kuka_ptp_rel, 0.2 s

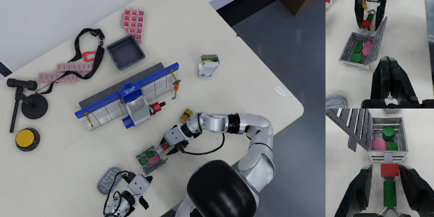R joints -35 -47 41 -20 28 35 42, 227 -7 41, 3 79 -61, 100 -5 -1, 38. L joints -30 100 -61 -33 -51 -11 -31, 171 98 84, 12 -81 -57, -99 -15 1, 0. Camera 80 115 1139, 23 -17 -96, -59 -81 0

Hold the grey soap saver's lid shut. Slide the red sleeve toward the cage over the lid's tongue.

R: PTP_REL {A1 0.15, A2 0.21, A3 -0.11, A4 0.56, A5 -0.04, A6 -0.54, A7 0.35}
R: GRIP(15.1)
L: PTP_REL {A1 -3.29, A2 -2.97, A3 1.48, A4 0.87, A5 -1.58, A6 4.82, A7 -1.26}
